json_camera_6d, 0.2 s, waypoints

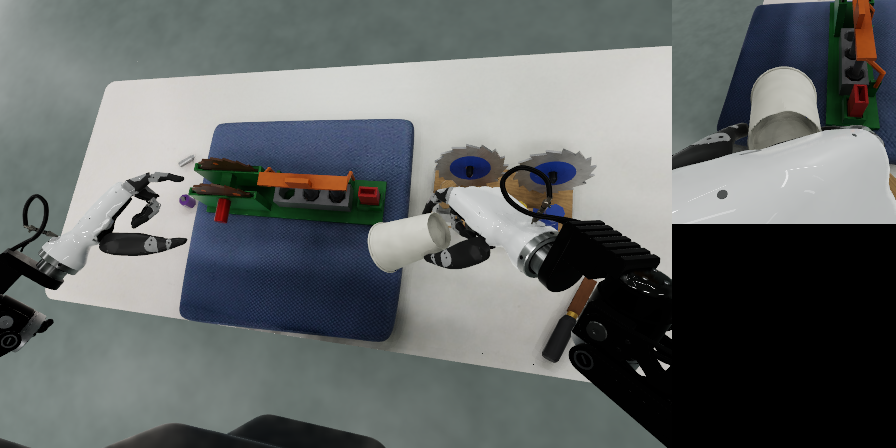R 128 16 545, -65 26 71, 1 -93 35, 57, tips -36 105 225, -28 177 203, -40 120 159, -60 125 150, -80 130 142. L -224 -18 570, 99 -4 11, -4 -100 5, 80, tips 35 94 227, 25 190 203, 41 123 159, 61 128 151, 82 135 145. Camera 745, -20 -25 -95
{"right": {"position": [0.128, 0.016, 0.545], "rotation": [-0.756, -0.240, -0.609, 0.011, -0.935, 0.355], "gripper": 0.057, "thumb": [-0.036, 0.105, 0.225], "index": [-0.028, 0.177, 0.203], "middle": [-0.040, 0.120, 0.159], "ring": [-0.060, 0.125, 0.150], "little": [-0.080, 0.130, 0.142]}, "left": {"position": [-0.224, -0.018, 0.570], "rotation": [-0.108, 0.058, 0.992, -0.042, -0.998, 0.053], "gripper": 0.080, "thumb": [0.035, 0.094, 0.227], "index": [0.025, 0.190, 0.203], "middle": [0.041, 0.123, 0.159], "ring": [0.061, 0.128, 0.151], "little": [0.082, 0.135, 0.145]}}

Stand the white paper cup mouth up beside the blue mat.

{"right": {"position": [0.115, 0.013, 0.547], "rotation": [-0.712, -0.293, -0.638, 0.052, -0.928, 0.368], "gripper": 0.054, "thumb": [-0.036, 0.105, 0.225], "index": [-0.028, 0.178, 0.203], "middle": [-0.040, 0.120, 0.159], "ring": [-0.060, 0.125, 0.150], "little": [-0.080, 0.130, 0.142]}, "left": {"position": [-0.215, -0.018, 0.559], "rotation": [-0.143, -0.030, 0.989, 0.006, -1.000, -0.029], "gripper": 0.086, "thumb": [0.035, 0.093, 0.227], "index": [0.025, 0.191, 0.203], "middle": [0.041, 0.123, 0.159], "ring": [0.061, 0.128, 0.151], "little": [0.082, 0.135, 0.145]}}
